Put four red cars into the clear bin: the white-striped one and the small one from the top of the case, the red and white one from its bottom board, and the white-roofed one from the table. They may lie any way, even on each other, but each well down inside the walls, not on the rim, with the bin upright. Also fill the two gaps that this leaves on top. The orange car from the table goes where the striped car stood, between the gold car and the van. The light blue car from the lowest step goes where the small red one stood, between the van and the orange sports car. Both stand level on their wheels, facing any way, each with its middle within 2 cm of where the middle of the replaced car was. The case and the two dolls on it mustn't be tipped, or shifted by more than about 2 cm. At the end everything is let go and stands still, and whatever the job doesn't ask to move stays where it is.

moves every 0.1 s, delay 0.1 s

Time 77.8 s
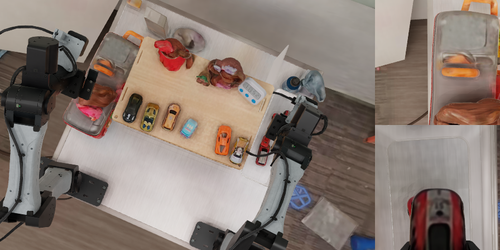C586 R567873274509593534590507458028 L440816303519589542592499461097

R487520502499498505490
R487517502499498505490
R488514502499498505490
R487514502500498504490
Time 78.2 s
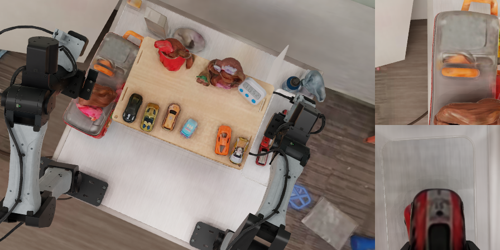C586 R567877275508594534590507458028 L440816303519589542592499461097

R487514502500498504490
R487514502499498505490
R488512501499499505490
R488508501500499504490
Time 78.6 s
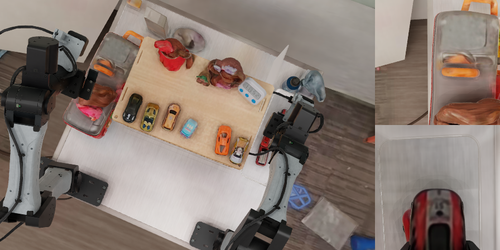C586 R567880275508594534591507458029 L440816303519589542592499461097

R488505501500499504490
R488504501500499504490
R489504501500499504490
R489504501500499504490
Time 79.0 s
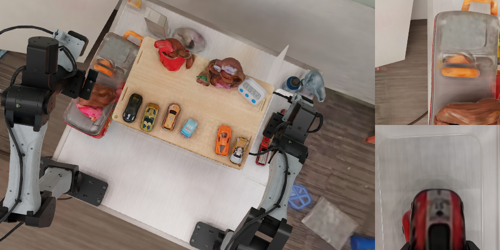C586 R566881275508594534591507459029 L440816303519589542592499461097

R491504500500499504490
R493503500500499504490
R495502500
R497501500
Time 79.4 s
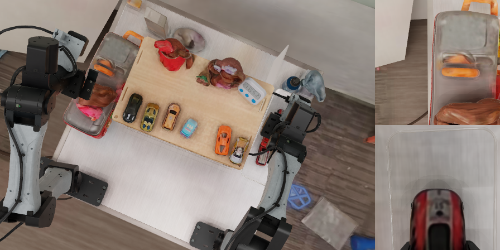C586 R564882275505594534591510460029 L440816303519589542592499461097

hold
hold
hold
R500500499499500500514
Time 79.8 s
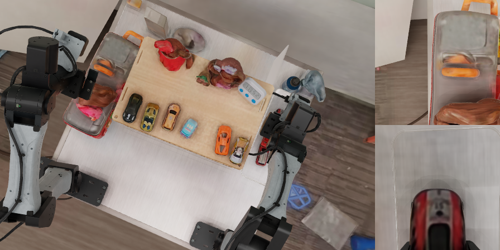C586 R564882276504594535591511460029 L440816303519589542592499461097

R500500500499500500510
R500500500500500499508
hold
R502499500
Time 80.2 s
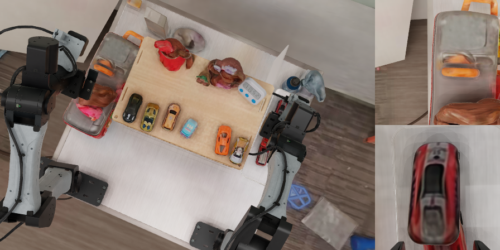C586 R563882275504594534591511460038 L440816303519589542592499461097

R502499500
R502499500
R502499500
R502498500
R502498501
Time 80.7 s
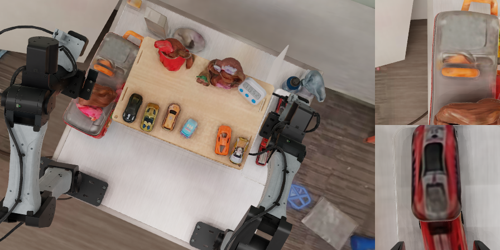C586 R563882275503594534591511460038 L440816303519589542592499461097

R502498501
R501498501
R501498500
R501498500
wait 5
R500478496
R500457492
R505438488504501498500
R512427491509502495500
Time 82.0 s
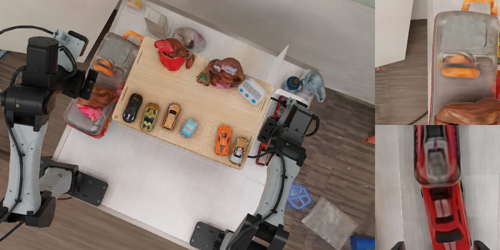C586 R561877271502595530591511460038 L440816303519589542592499461097

R511432479510503493500
R508439468509503491500
R500447458507502490500
R494454452505502490500
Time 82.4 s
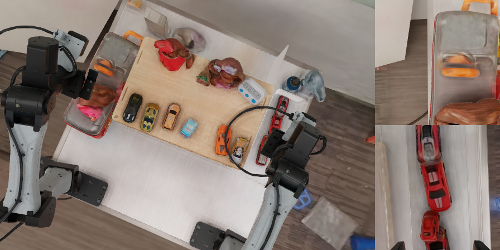C586 R562855262510591540590509457038 L440816303519589542592499461097

R490469454502501491500
R489480460500501492500
R488486464499501493500
R492492475498501495500
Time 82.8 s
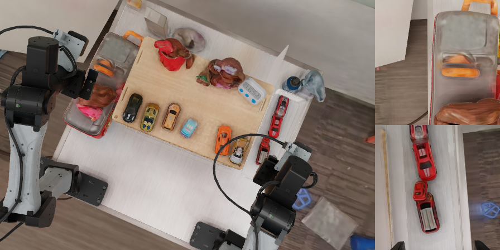C586 R558842247520587545589503455038 L440816303519589542592499461097

R487493477500500495500
R481495475500499495500
R475493469501500495500
R484494478501502496500
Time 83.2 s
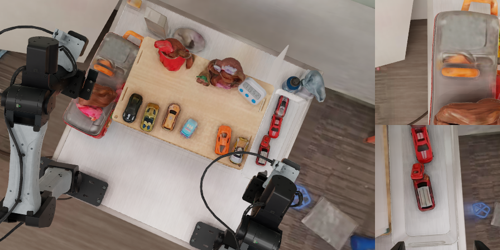C586 R552838238524584548590498457038 L440816303519589542592499461097

R481501486502501497500
R474508490503498497500
R471509489504498498500
R474511497505501498500
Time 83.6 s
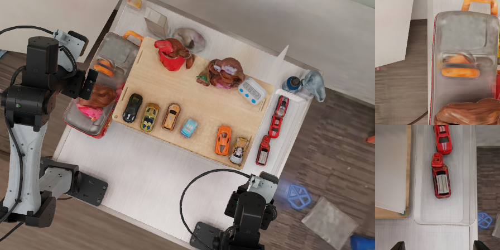C586 R541837233523580555594497466038 L440816303519589542592499461097

R476513507506503498500
R476516512507504498500
R476515515510506498525
R475515516510506498525
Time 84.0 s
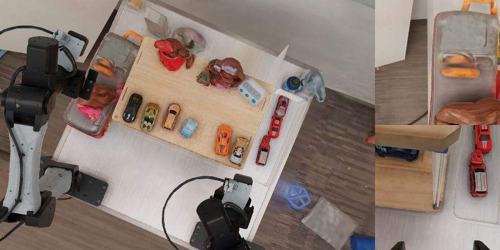C586 R527843235516576563597499477051 L440816303519589542592499461097

R474515517510506497512
R484510513508507497500
R483511512508506497500
R478512513509504497500
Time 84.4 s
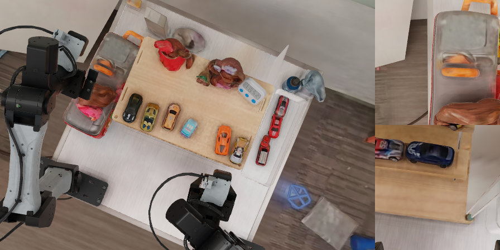C586 R518848239516571568597500477063 L440816303519589542592499461097

R471517514509502496500
R481513510506503495500
R483514511507504495500
R478516514508503496500
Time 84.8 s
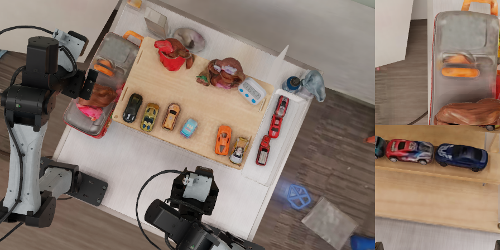C586 R508853242517567573597500478063 L440816303519589542592499461097

R474520515509502495500
R484516510506502494500
R486517513506503494500
R482516519507504496500
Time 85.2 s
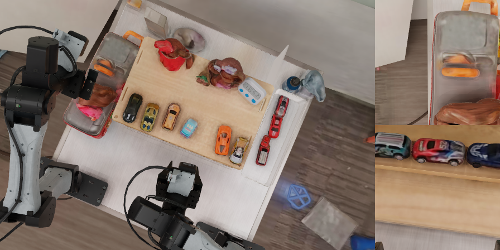C586 R499859247518561577597501477063 L440816303519589542592499461097

R479524521507503493500
R488519514504502492500
R492515519504503492500
R490514527506504494500
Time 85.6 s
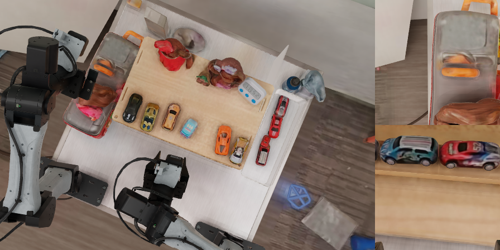C586 R492866253520557580597502475063 L440816303519589542592499461097

R489516533505504493500
R495511527503503492500
R499503527503503492500
R500498528503503494500
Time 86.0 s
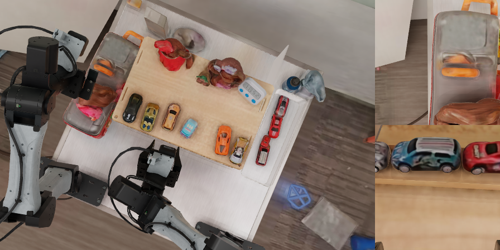C586 R488872261523553582596503472063 L440816303519589542592499461097

R502498528503503494500
R502499524502502494500
R502499520501502494500
R501499518500502494500
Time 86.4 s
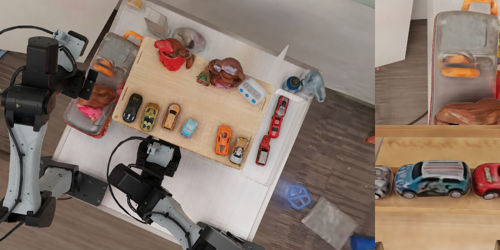C586 R488872267525550583595503469063 L440816303519589542592499461097

R500499517501501495500
R500499516501501496500
R501500515500502496500
R501501515500502496500
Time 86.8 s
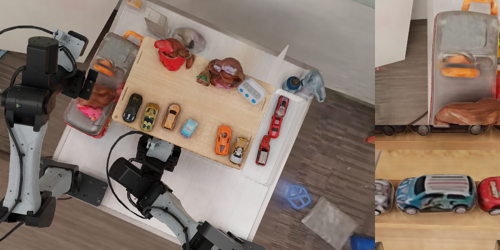C586 R489872270527549583595502468063 L440816303519589542592499461097

R499499514501501497500
R499499511500501497500
R500500508499501496500
R500500507499501496500
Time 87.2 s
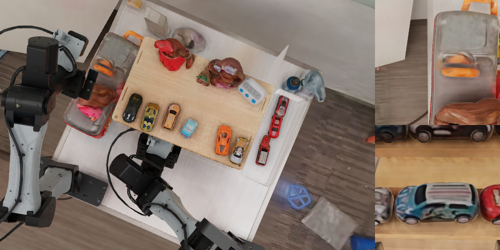C586 R489872272527548583595502468063 L440816303519589542592499461097

R500501507499501496500
R500501507499501496500
R501500505500501497500
R502500502
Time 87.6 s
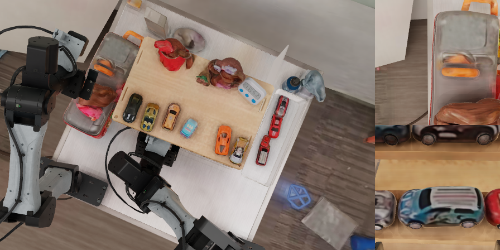C586 R488872273528549583595500467063 L440816303519589542592499461097

R501499501
hold
hold
hold
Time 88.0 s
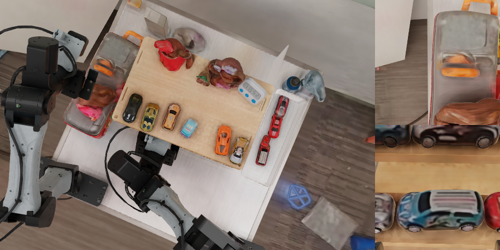C586 R489872274529548583594499467063 L440816303519589542592499461097

hold
R503504505
R504506509
R504506508
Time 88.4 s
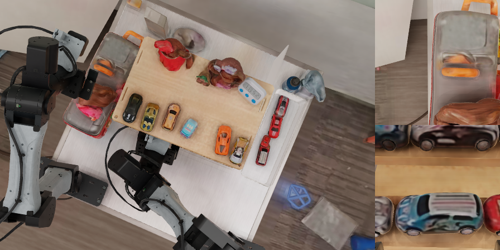C586 R489872275530547583594500466063 L440816303519589542592499461097

R503508506
R501508506498498500500
R501510505497497500500
R500510505497497500500
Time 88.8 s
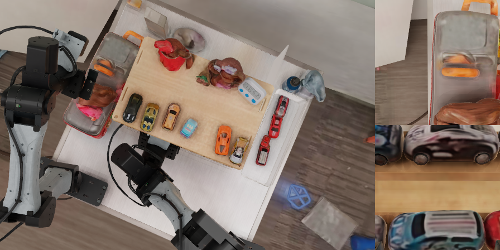C586 R491873278532546583594499465063 L440816303519589542592499461097

R500510505498497501500
R500510503498497501500
R500509501497497501500
R500509499497497500500
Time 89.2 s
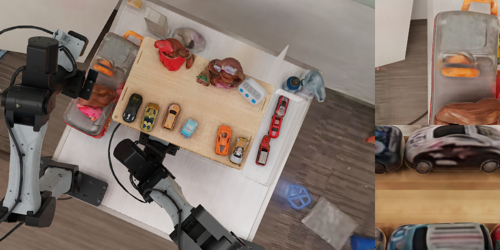C586 R491874281531546583594499465063 L440816303519589542592499461097

R500509499497498500500
R499508498498498501500
R499507498498498501500
R498506498498498501500
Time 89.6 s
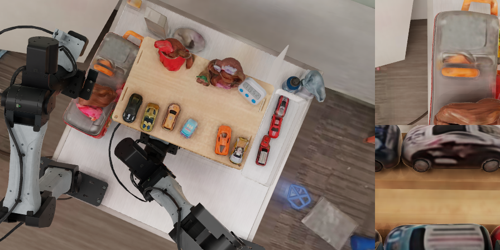C586 R492874281532546583594498465063 L440816303519589542592499461097

R498506498498498501500
R499506498
R500505498
R501505497
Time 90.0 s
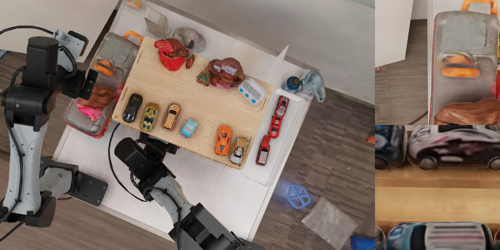C586 R491875281530547583594499467063 L440816303519589542592499461097

R502504497
R501502498
hold
hold
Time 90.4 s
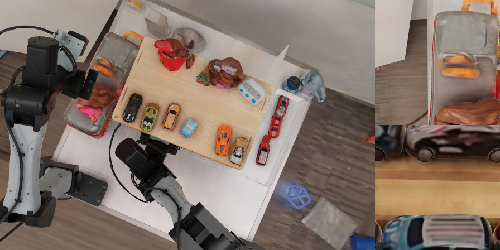C586 R491876281529548583594499467063 L440816303519589542592499461097

hold
R501500500500500500506
R501500500500500500506
R500500500500500500508
R500499501500500500506
R500499501500500500507
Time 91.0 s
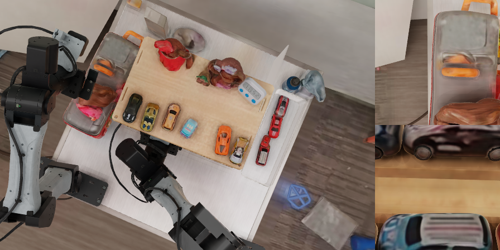C586 R491876280530548583594498467072 L440816303519589542592499461097

hold
R500500501
R499500502
R500501503500500501494
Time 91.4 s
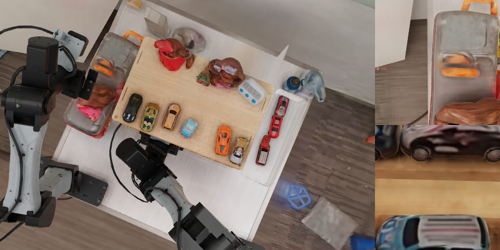C586 R492876280530548582594498467077 L440816303519589542592499461097

R500502504500500501494
R500502505
R501502505
R500501504
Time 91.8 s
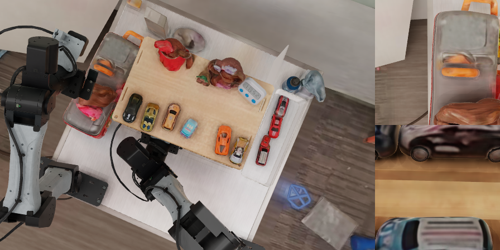C586 R492877281530548582594499467072 L440816303519589542592499461097

R500500503
R499499502
R499499502
R499499502
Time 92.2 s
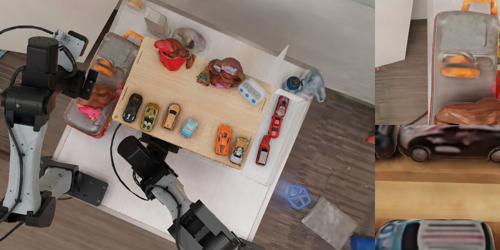C586 R492877282530549582594498467072 L440816303519589542592499461097

R499499502
R499499502
R499498502
R499498502
R499498501
R499498501
R499498501
R499498501
R499498501501500500460
R499498501501500500460
R499499501501500500460
R500499501500500500460
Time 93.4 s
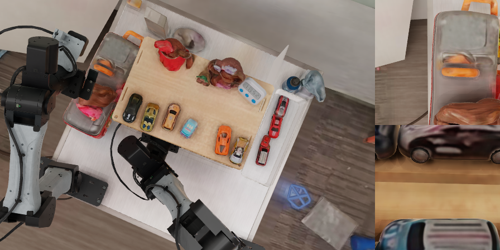C586 R492877282529548582594499467064 L440816303519589542592499461097

R500499500500500500460
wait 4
R496491490
R493483480
R489483469502500501490
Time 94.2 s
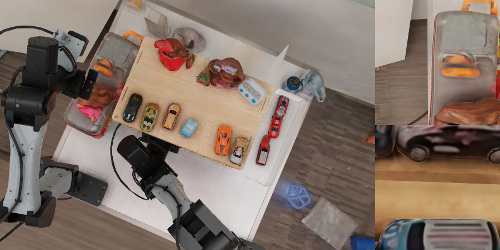C586 R493877281531550581594495467064 L440816303519589542592499461097

R482486463506500504490
R483490460507501505490
R492493472507503505490
R495495472507503506490
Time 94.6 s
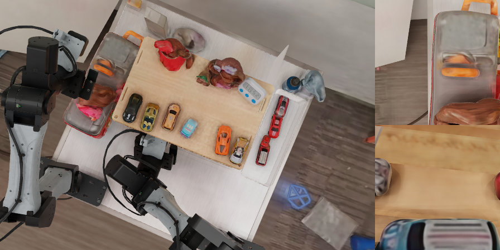C586 R487876269529550582596492471064 L440816303519589542592499461097

R496498466506502505490
R492501458505499505490
R496499468505501507490
R498501468505501507490
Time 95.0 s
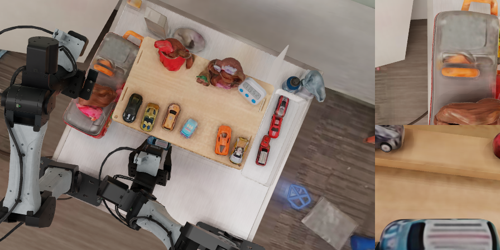C586 R483877259526550582596492474064 L440816303519589542592499461097

R497503465505500506490
R493505459505499506490
R496505470505500507490
R496510476505502507490
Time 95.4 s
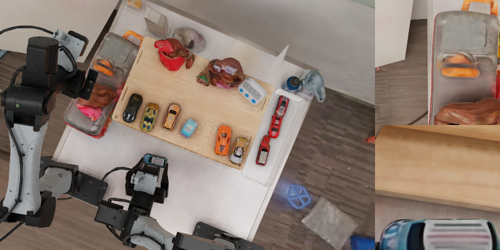C586 R480878247523550583597493477064 L440816303519589542592499461097

R497512479504502506490
R496515479504502504490
R495512483504502505490
R495509486504501505490
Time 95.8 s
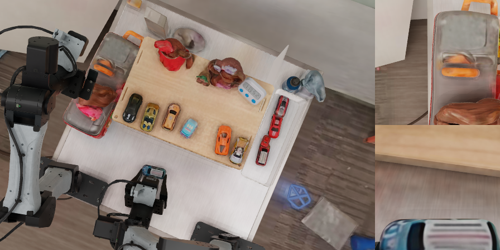C586 R479883240523550584597494477064 L440816303519589542592499461097

R497507488504501505490
R498505491503501504490
R499505495503501503490
R500506497502500502490
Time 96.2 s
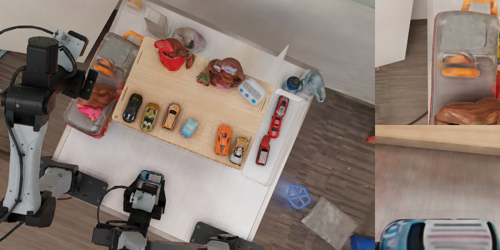C586 R478886237522549584597497476064 L440816303519589542592499461097

R501508497
R501508497
R502507497
R503506497
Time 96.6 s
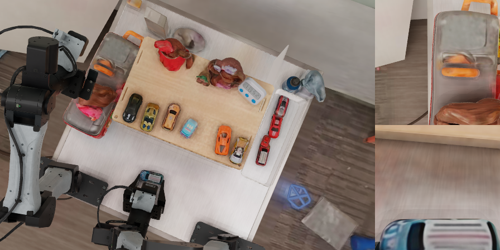C586 R478888237522549584597498476064 L440816303519589542592499461097

R503505497
R504503497
R504502497
R504502497
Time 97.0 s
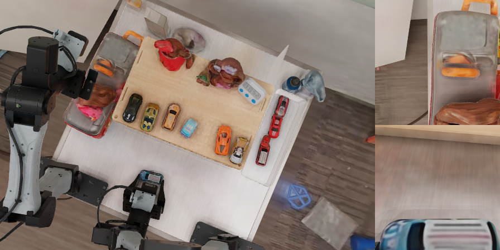C586 R477888237522549584597498476064 L440816303519589542592499461097

R504502497
R505502497
R505501499
R503500500
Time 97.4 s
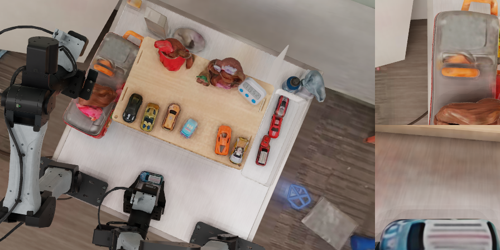C586 R478889236522549585597499476064 L440816303519589542592499461097

hold
hold
R501500500501500500534
R500500500500500500534
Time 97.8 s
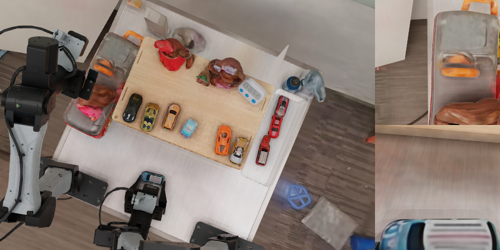C586 R478889236522548585597499476067 L440816303519589542592499461097

R500500500500500500527
hold
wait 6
R496484503498498499500
R492468505496495498500
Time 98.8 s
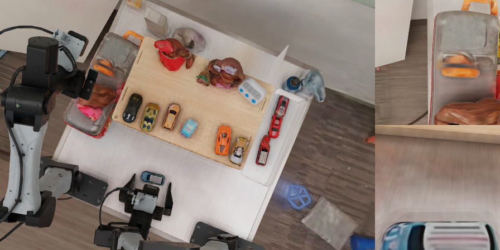C586 R478889236522547585597498476097 L440816303519589542592499461097

R491466505492489496500
R491473503488484494500
R498485501486480489500
R502492499484477485500
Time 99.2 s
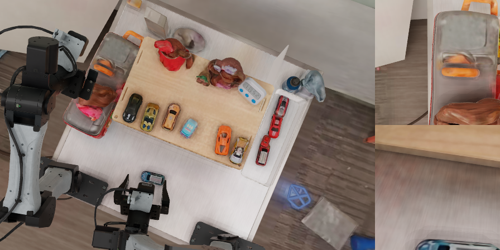C586 R475879237512552585599499487097 L440816303519589542592499461097

R503494499484475484500
R502495499485474485500
R502496498485472486500
R502497497486472487500
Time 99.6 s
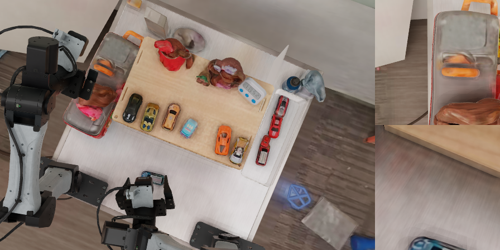C586 R476876237500562579599489509097 L440816303519589542592499461097

R502498497486471489500
R501499497487470490500
R501500496488469491500
R500501494488468492500
